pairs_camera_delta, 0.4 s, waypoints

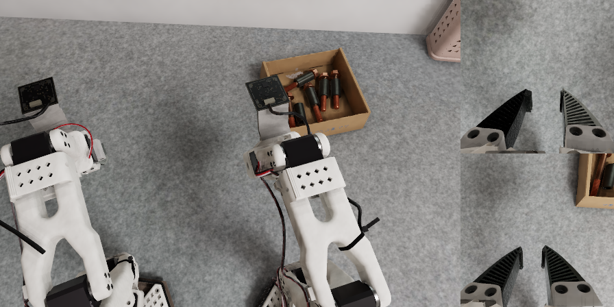R 55 10 477, -11 8 99, 96 -26 13, 20. L -193 11 471, -14 11 98, 92 -35 17, 27. Camera 557, 2 -40 -92

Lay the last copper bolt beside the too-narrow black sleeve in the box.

done
